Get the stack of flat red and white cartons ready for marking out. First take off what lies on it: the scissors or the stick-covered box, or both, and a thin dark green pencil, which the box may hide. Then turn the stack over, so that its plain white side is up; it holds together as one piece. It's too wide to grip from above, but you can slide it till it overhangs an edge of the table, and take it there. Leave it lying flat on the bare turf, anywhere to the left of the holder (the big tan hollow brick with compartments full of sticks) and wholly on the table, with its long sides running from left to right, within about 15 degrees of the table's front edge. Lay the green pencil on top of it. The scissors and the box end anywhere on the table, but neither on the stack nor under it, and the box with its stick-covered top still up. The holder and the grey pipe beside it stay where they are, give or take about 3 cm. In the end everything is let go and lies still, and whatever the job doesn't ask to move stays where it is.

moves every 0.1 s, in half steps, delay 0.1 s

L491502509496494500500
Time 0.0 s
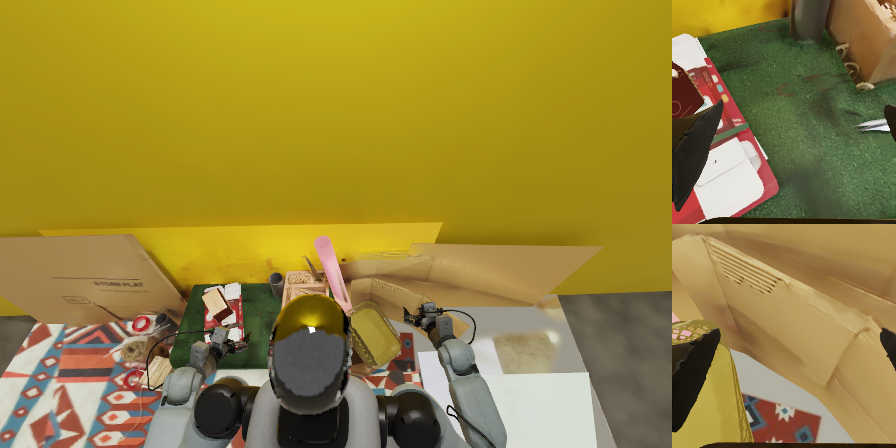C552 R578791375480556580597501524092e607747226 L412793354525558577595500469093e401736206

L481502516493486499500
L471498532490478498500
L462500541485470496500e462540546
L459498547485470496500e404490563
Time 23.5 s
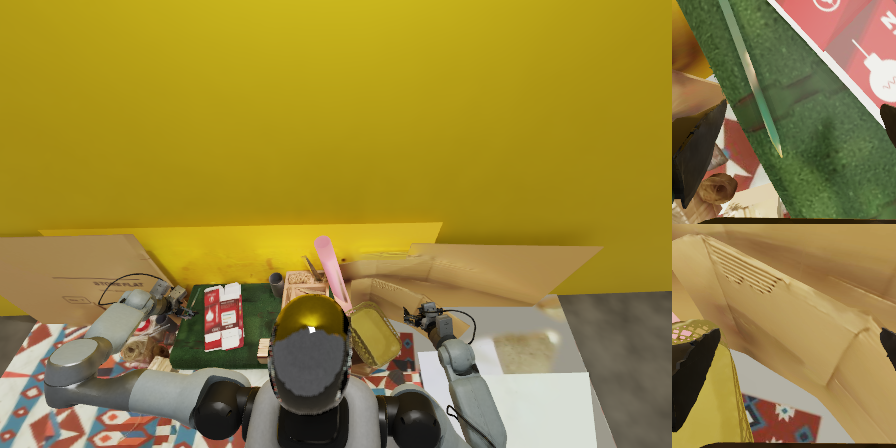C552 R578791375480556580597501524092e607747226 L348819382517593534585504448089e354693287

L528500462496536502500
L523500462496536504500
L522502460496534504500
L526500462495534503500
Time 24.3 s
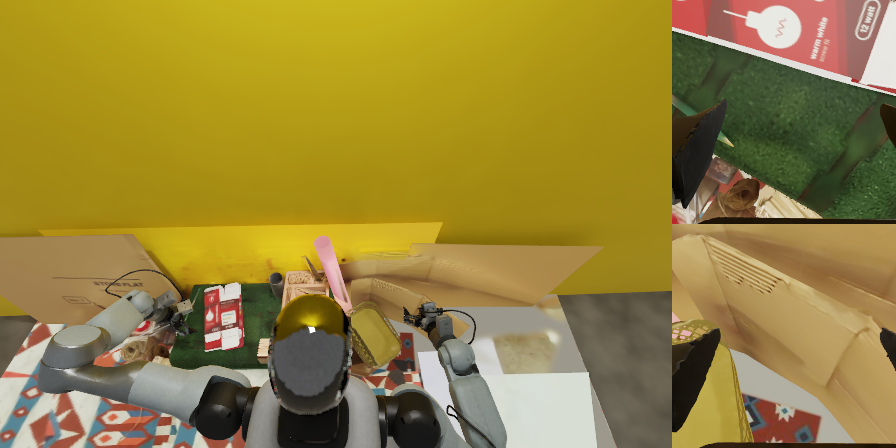C552 R578791375480556580597501524092e607747226 L358819367525595517547503412089e357683292

L522512467496528502500
L519518475498522501500
L514520479498516501500
L513514487498512501500
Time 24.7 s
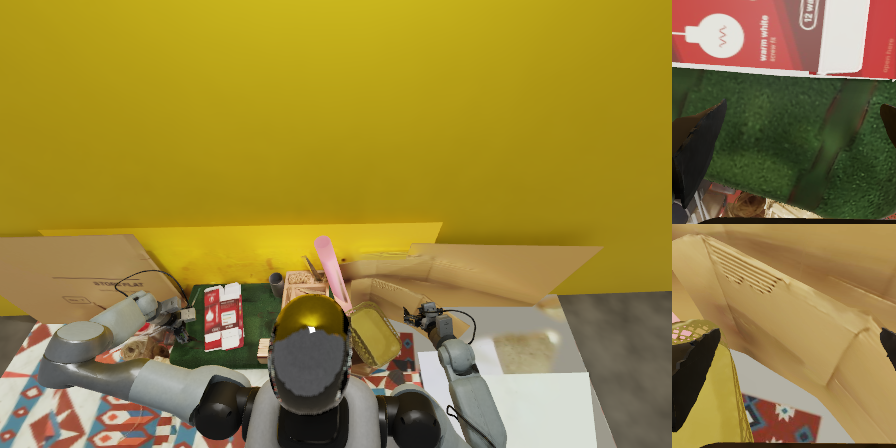C552 R578791375480556580597501524092e607747226 L361822360526596509529501404089e357682294

L511514495500506500500
L508514498
L505514497499502498500
L504514498
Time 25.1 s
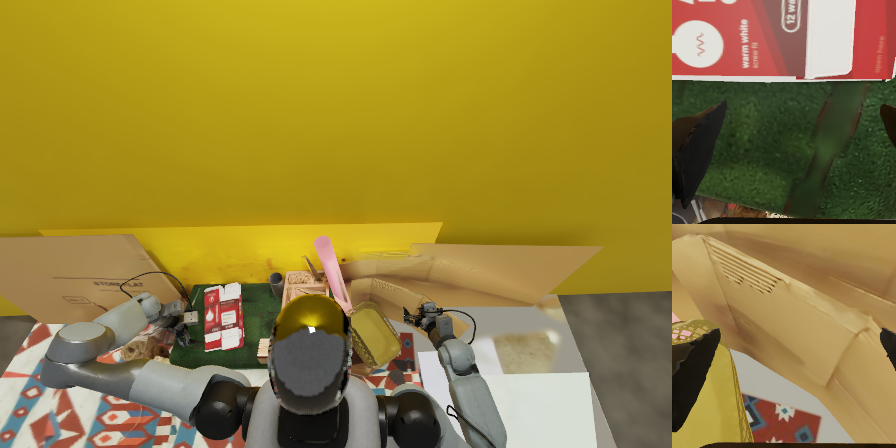C552 R578791375480556580597501524092e607747226 L363824358526596507525501403089e357683294

L500514500500502500500
L502512499
L500506500
hold
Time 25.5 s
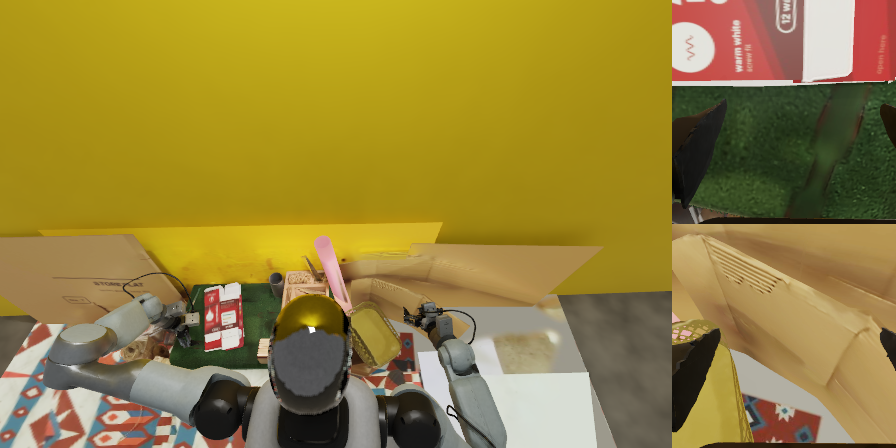C552 R578791375480556580597501524092e607747226 L363827358526596506523500403089e356686294

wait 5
L500512500
L500522500500496500500
L507530501500494500500
L513532503502494499500
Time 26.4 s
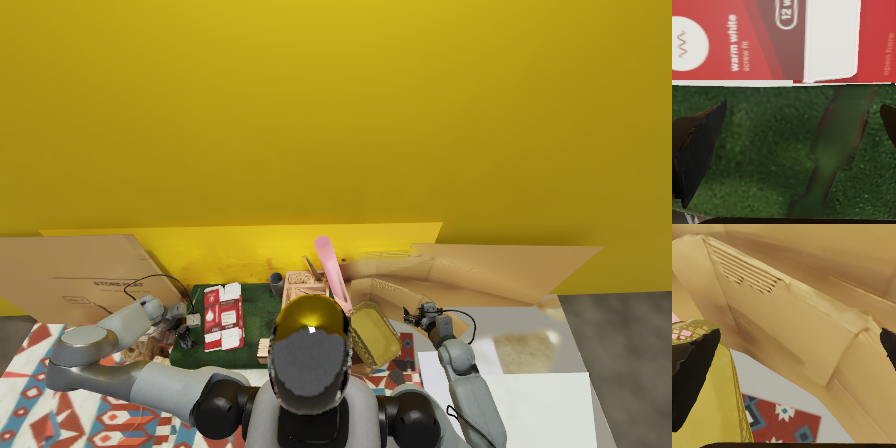C552 R578791375480556580597501524092e607747226 L363830358526596507525500403089e356689293

L531520496503486496500
L544506489502480495500
L568500484504476489500
L576498482505470488500
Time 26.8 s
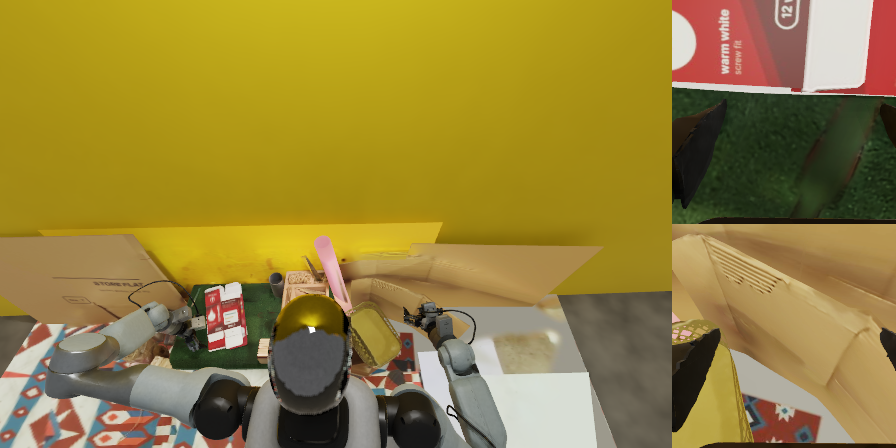C552 R578791375480556580597501524092e607747226 L369833358527595513537502407089e355691291

L580498476504468489500
L581498480504468489500
L555498486500482491500
L557498489503482492500
